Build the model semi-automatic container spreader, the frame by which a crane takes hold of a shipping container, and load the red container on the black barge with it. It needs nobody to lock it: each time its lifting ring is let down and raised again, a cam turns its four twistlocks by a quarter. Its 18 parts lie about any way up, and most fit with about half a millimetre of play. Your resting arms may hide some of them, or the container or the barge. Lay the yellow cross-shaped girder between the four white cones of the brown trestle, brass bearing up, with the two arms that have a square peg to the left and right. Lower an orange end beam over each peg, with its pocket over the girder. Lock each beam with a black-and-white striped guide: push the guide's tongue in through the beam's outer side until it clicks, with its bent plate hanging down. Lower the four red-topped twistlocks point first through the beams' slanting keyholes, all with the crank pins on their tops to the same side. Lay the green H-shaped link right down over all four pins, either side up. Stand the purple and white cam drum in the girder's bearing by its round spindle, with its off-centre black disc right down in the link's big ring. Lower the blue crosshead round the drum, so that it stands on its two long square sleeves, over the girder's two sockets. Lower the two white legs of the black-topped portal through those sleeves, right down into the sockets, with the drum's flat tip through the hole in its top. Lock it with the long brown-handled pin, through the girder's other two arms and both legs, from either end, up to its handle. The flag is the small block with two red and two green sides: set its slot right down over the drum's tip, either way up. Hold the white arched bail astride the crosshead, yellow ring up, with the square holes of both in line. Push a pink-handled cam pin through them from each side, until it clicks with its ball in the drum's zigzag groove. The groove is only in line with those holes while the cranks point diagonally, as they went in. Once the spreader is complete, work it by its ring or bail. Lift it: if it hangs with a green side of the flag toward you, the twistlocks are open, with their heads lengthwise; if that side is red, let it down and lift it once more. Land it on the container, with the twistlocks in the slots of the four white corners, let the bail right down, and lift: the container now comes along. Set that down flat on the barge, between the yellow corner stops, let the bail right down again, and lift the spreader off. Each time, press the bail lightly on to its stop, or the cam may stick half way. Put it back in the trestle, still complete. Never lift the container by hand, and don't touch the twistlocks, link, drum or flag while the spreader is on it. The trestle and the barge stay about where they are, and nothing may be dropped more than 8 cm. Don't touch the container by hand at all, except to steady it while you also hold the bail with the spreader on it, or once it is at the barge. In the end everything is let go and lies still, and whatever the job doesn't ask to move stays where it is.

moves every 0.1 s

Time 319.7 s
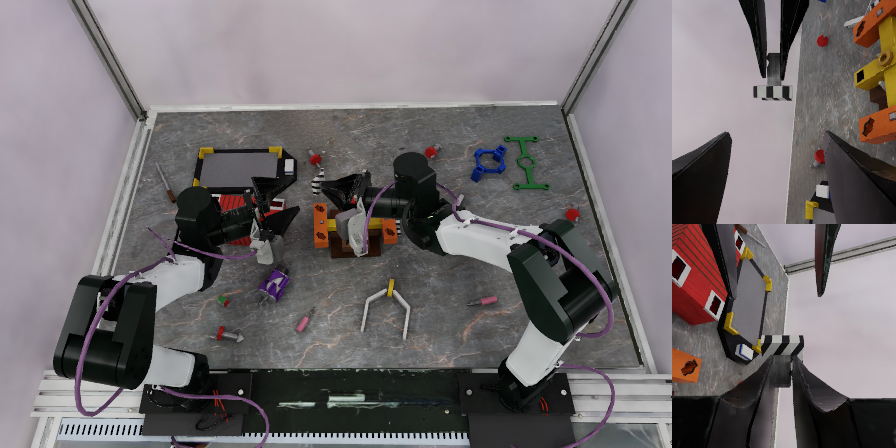C560 R486688381403516518493409540012 L473690379593505536510591461065

R500506502
R500506502
R500505502
R500505501
R500505502
R500505502
R500505502
R500504502
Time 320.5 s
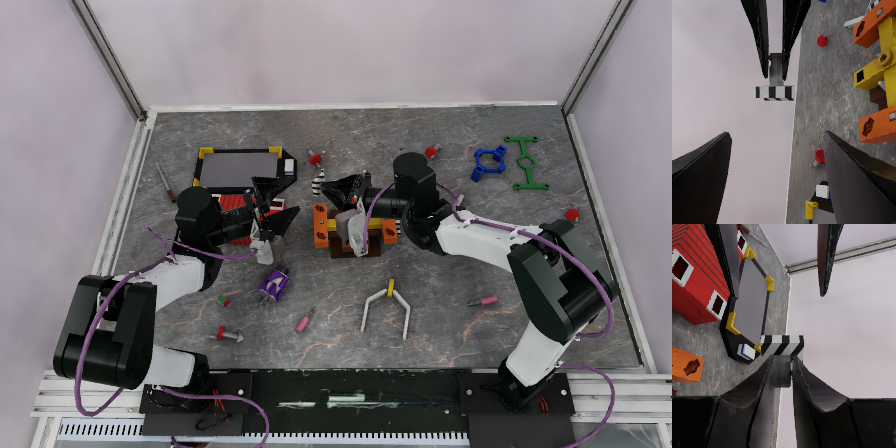C560 R486689381403516518492409541012 L473690379593505536510591461065

R500503502
R500502502
hold
hold
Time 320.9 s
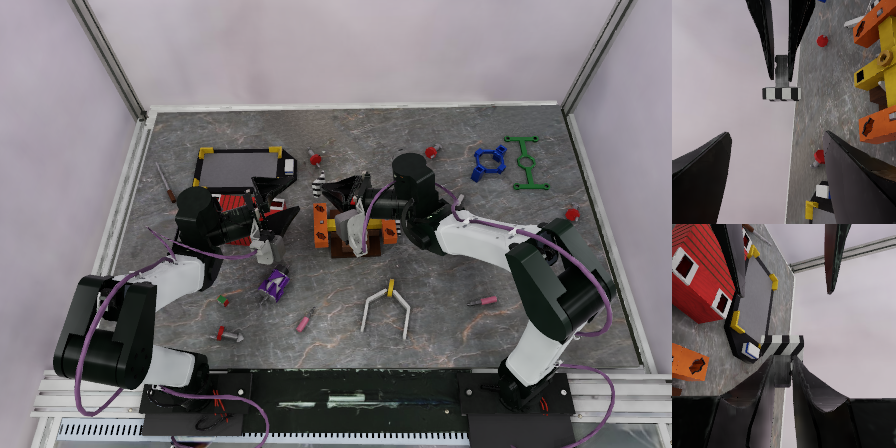C560 R486690381403517518491410542012 L473690379593505536510591461065

R500498501
R500498501
R500498501
R500497501
R500498501
R499497500
R499498500
R499498500
R499498500 L508501502499505499500
R499498500 L515502504498509498500
L518500504498511498500
